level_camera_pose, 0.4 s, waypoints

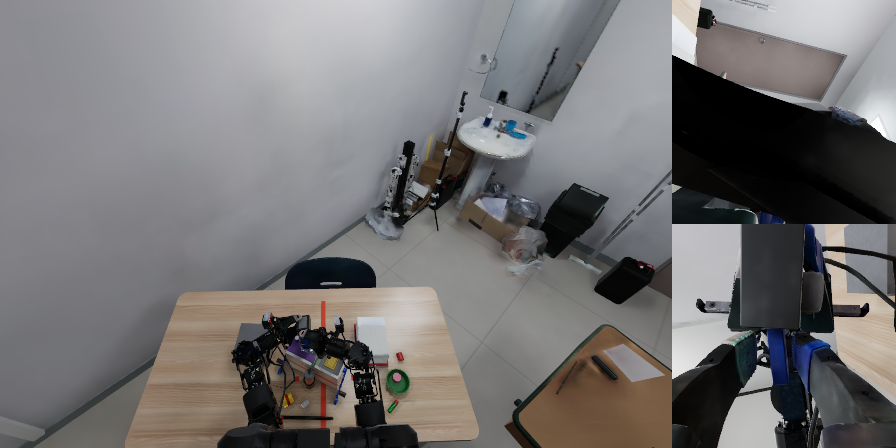R -90 940 414, -91 18 38, 15 98 -12, 22. L -108 954 475, 83 -5 56, -18 -97 17, 28. Camera 1222, 1 71 70, 100 -2 0
R477735353409518538515598488022 L473738369583495556482403517028

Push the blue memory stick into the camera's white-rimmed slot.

R504736343420539545548587511023 L476741368585507552500401513000
